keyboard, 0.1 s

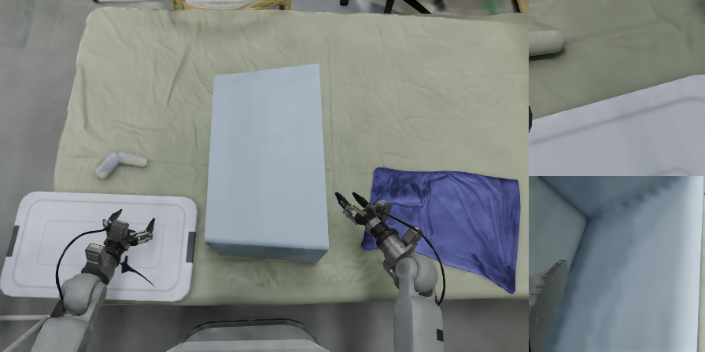R 285 1048 317, -48 37 80, 79 58 20, 82. L -344 1113 266, 20 57 80, 97 2 -25, 100. Camera 1267, 4 94 33, 100 -4 0

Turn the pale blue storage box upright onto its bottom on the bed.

R> a6 r11 w6 k2 q1 j6 x14
